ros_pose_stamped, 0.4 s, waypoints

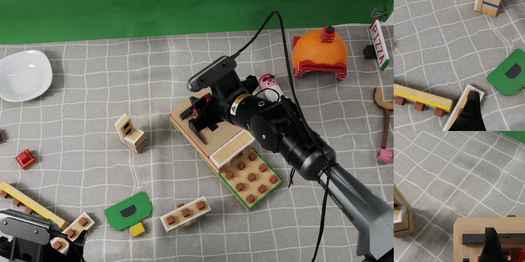R 487 -2 150, 59 43 -68, 58 -81 -1, 42. L 242 249 168, 65 -24 -72, -34 -94 0, 57. Camera 94 41 929, 38 -3 -92, -7 -100 0
right_pose: {position: {x: 0.4868, y: -0.0018, z: 0.1496}, orientation: {x: -0.874, y: -0.278, z: -0.379, w: 0.124}}
right_gripper: {position: 0.0419}
left_pose: {position: {x: 0.2423, y: 0.2491, z: 0.1685}, orientation: {x: 0.913, y: -0.160, z: 0.369, w: 0.067}}
left_gripper: {position: 0.0575}

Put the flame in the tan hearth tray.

right_pose: {position: {x: 0.4873, y: 0.0017, z: 0.1374}, orientation: {x: -0.873, y: -0.280, z: -0.379, w: 0.123}}
right_gripper: {position: 0.0282}
left_pose: {position: {x: 0.2422, y: 0.2492, z: 0.1685}, orientation: {x: 0.913, y: -0.160, z: 0.369, w: 0.067}}
left_gripper: {position: 0.0576}
